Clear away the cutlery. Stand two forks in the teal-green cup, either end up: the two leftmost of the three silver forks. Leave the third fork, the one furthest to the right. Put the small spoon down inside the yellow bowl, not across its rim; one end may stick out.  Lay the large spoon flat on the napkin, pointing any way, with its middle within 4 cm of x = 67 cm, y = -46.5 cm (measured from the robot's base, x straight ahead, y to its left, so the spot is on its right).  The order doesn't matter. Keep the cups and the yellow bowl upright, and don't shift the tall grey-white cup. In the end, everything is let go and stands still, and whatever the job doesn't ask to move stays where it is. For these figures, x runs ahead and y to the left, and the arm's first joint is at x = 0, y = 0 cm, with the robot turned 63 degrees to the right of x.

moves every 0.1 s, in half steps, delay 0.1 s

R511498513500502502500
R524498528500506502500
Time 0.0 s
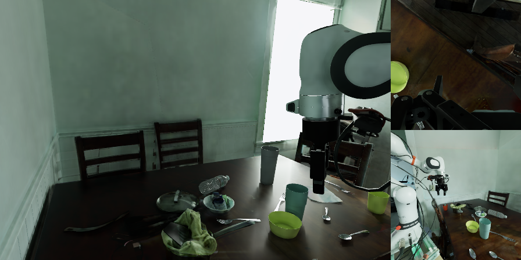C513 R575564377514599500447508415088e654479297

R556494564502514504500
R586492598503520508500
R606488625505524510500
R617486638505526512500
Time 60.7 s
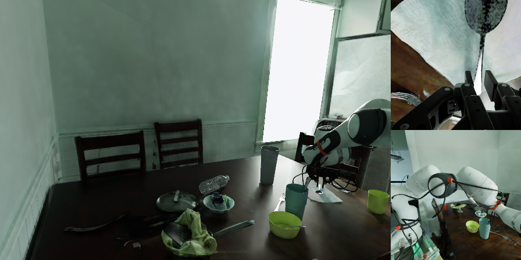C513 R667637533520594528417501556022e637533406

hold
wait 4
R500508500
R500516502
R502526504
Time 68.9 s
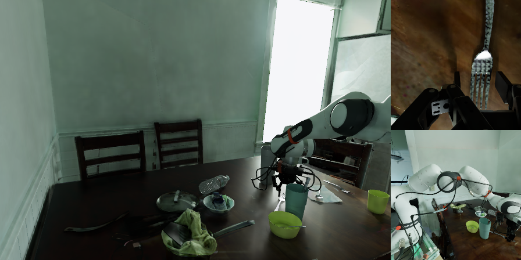C513 R614643513497600494416501554049e623528407

R500522524
R500522524
R500522524
R498522524
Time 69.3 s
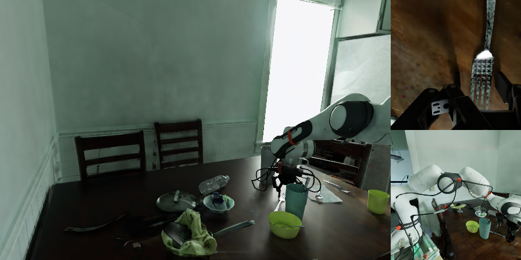C513 R614644513497600494416501554049e623529407

R500500500500500500500
R500500500
hold
hold
R500500500500500500460
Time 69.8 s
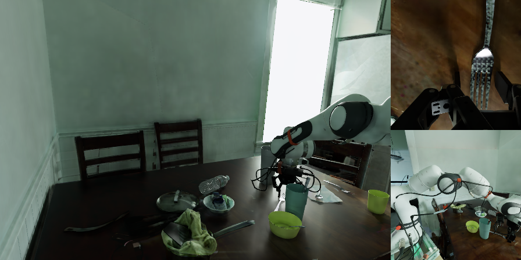C513 R614644514497600494416500554049e623530408

R500500500500500500460
R500502498500500500460
R500504498500500500464
R500504498500500500473
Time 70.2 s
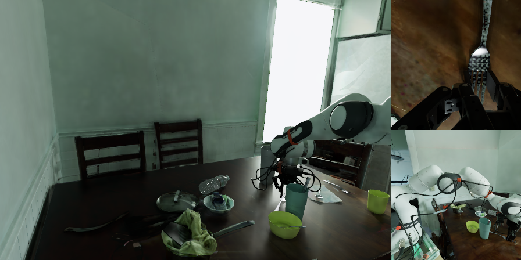C513 R614643514497600494416500554026e623530408

R500504498500500500474
R500504498500500500474
R500504498
R500504498
R500504498
R500504498
R500504500
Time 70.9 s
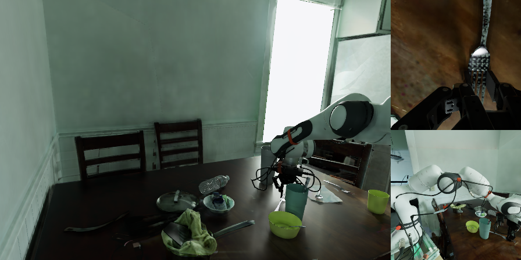C513 R614643514497600494416500554026e623529407

R500504500
R500504500
R500504500
R500504500
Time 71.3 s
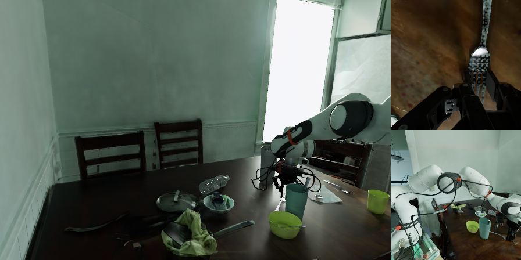C513 R614643514497600494416500554026e623529407

R500504500
R500504500
R500504500
R500490500
R498476500
R496434498
R494394498
R486344493502500498490
R481308483502502496490
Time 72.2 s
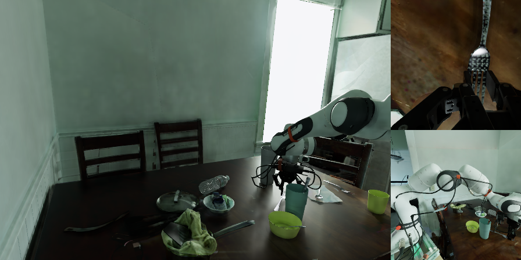C513 R614638514497600495416500554026e622525406

R478308473513512487490
R478322465525520480490
R477342454538530466490
R477356446547536455490
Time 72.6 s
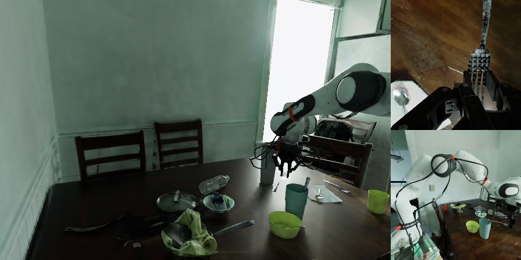C513 R611613514502600504420499560026e619507399

R476362436552542447490
R470360432556542443490
R468360430554542441490
R468360430554542439490
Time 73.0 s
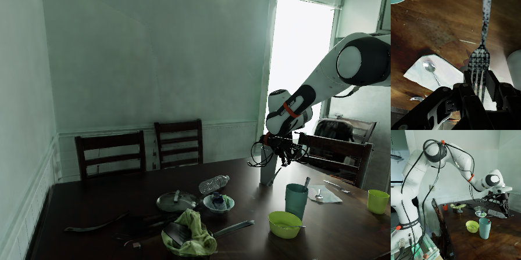C513 R609594508533591525435503576025e607489384

R475364426548542435490
R479364424547542431490
R487370421543542427490
R495374420541542424490
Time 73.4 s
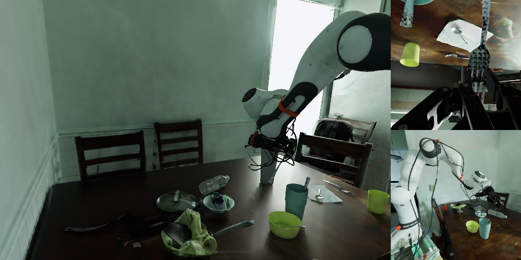C513 R606577494567568531455504589025e596482371

R512392413535536428490
R524406409528530434490
R533440426521518453490
R538464442516508471490
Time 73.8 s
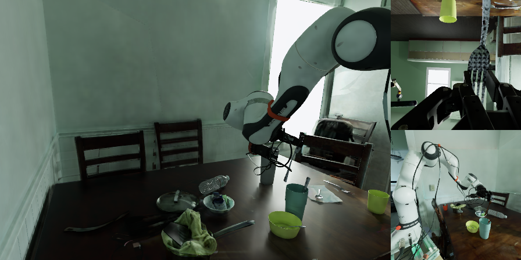C513 R609565477590537521476504597025e589481366

R528480468511500485490
R517482483508496493490
R502476498508494495490
R489474509508494497490
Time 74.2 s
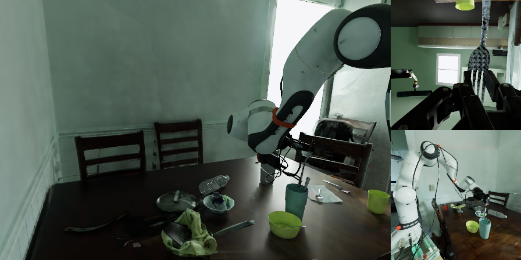C513 R615567468594529517481504598025e589480364

R481472517508492497490
R479470521508492497490
R478470523508492497490
R478468525508492497490
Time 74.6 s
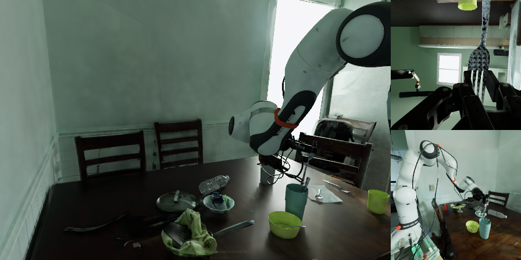C513 R616567467594529517481503598025e589480364

R478468525508492497490
R481472521506494498490
R483480515
R489488509
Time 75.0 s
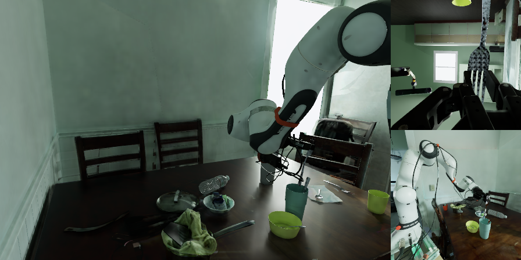C513 R615564469594528521478501598025e590479363

R496496506
hold
hold
R504502500
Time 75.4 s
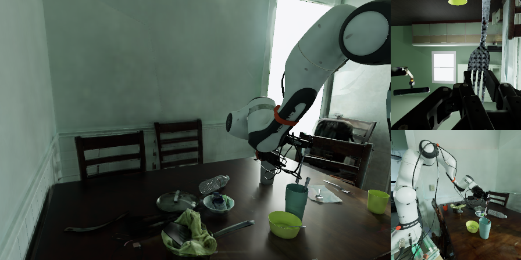C513 R613563470593528522477499597025e590479363

R502504500
R502504502
R502504502
hold
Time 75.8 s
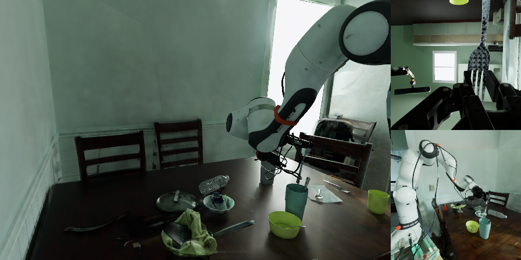C513 R614563470594528521478500598025e590479363

hold
hold
hold
hold
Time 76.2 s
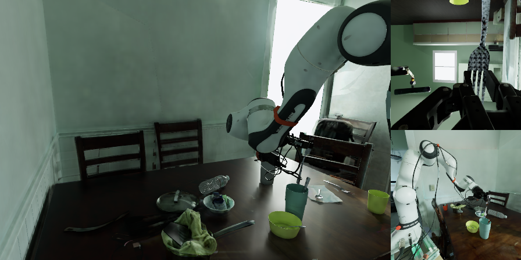C513 R614564470594527521478500598025e589480364

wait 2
R498512500
R498528498
R498560498
R496592500
R496616500
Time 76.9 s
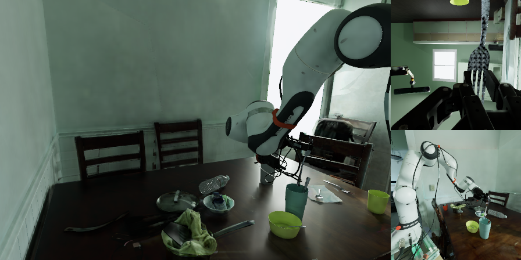C513 R613567470594526521478501597025e588481365

R496630500
R496630498
R496624500502502506490
R494608502504502506490
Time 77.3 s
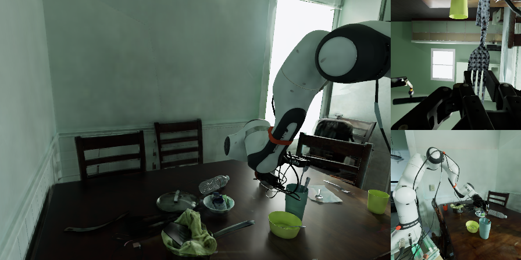C513 R613583470594525522477502597025e583488370

R494596502503504508490
R494578502503504508490
R494566502503504508490
R496548502503504508490
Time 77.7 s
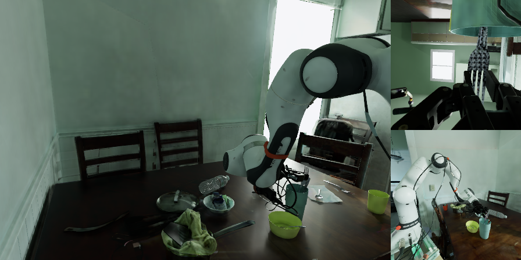C513 R613596470594524522476503597025e578495375

R496538500503504508490
R496526500503504508490
R496518498503502508490
R496514498503502508490
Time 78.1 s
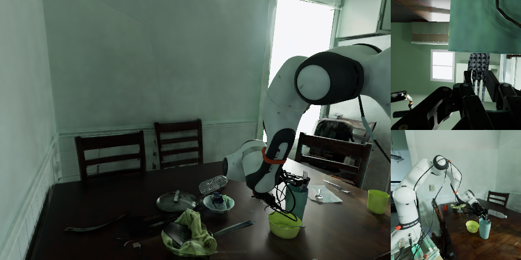C513 R613600470595524522477502597025e577498377

R498512498503502508490
R498512496503504508515
R498512496503504508515
R498510496501502508515
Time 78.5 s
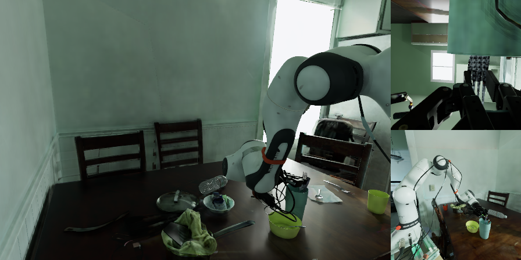C513 R613601470594525522477501597028e577498377

R500506498502502506509
hold
hold
hold
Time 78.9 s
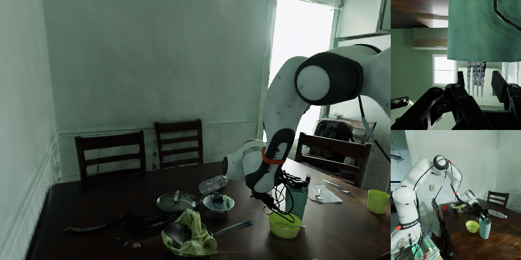C513 R612602470594527521478500598040e577498377

R500496498
R500496500
R500496500
R500496498
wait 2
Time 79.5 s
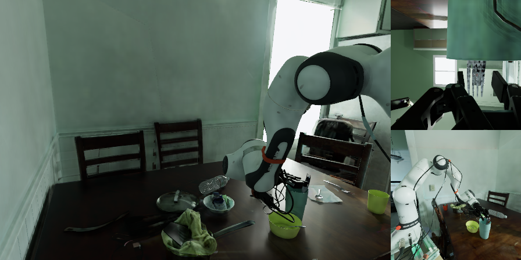C513 R612602470594528521478500598040e577497377

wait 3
R496492496498498502500
R494484496498498504500
R482458493495494514500
R472434492493492522500
R461404487488488531500
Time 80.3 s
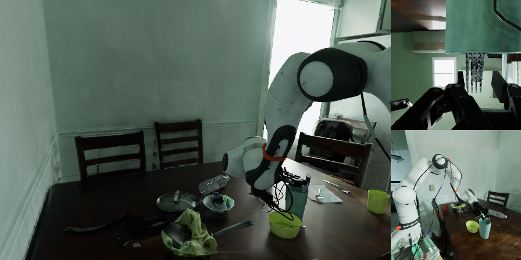C513 R611600470593531522477499597040e579494375

R453380481485486539500
R452376475485486541500
R454382471485486539500
R464412472488488529500
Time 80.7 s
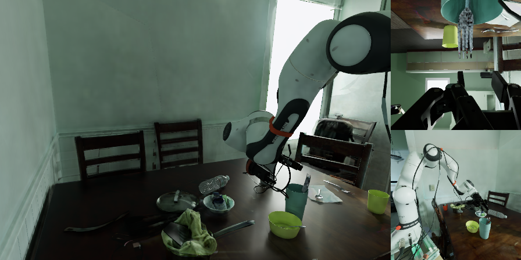C513 R604584470584548525472499596040e588482366

R473442476491490521500
R487476483493494512500
R495498490494496504500
R498508496
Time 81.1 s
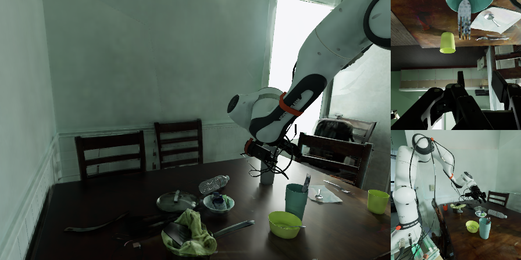C513 R600573468577558526469498595040e596474358

R498510498
R498508500
R498506502
R498504504
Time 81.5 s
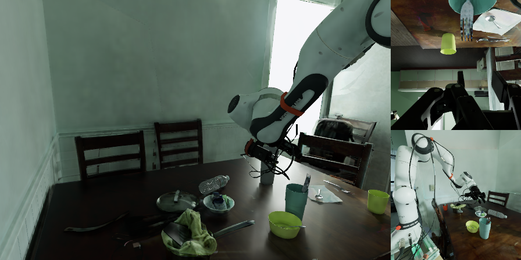C513 R600573467577559526468499595040e597474357

R500504504
R502502504
R502502504
R500500504
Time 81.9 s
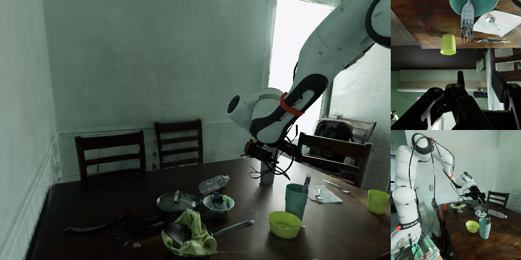C513 R600574467577559526468500595040e597474357

R498500504
R498498506
R498498506
R498498504
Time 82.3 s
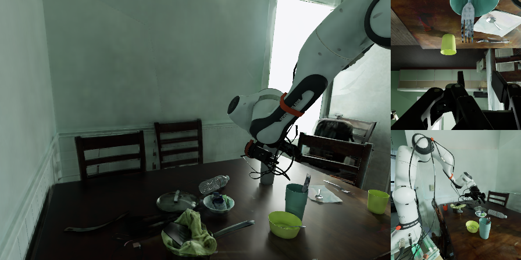C513 R600574467577559526468500595040e597474358

hold
hold
hold
hold
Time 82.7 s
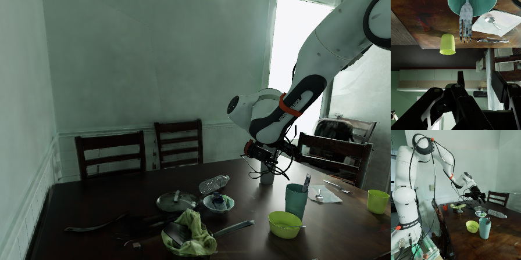C513 R600574467577559526468500595040e596474358

hold
hold
hold
hold
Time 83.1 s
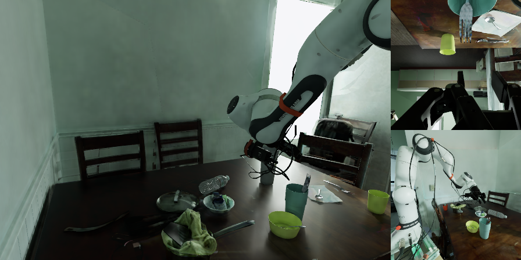C513 R600574467577559526468500595040e596474358

hold
hold
hold
hold
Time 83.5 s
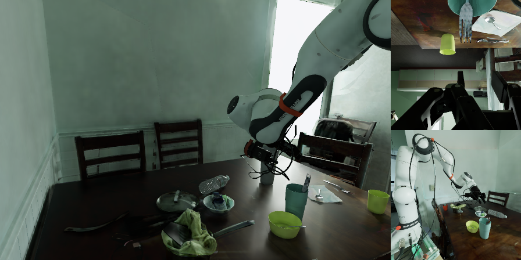C513 R600574467577559526468500595040e596474358

hold
hold
hold
hold
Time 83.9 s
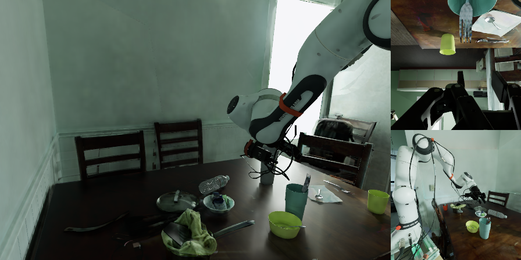C513 R600574467577559526468500595040e596474358

done
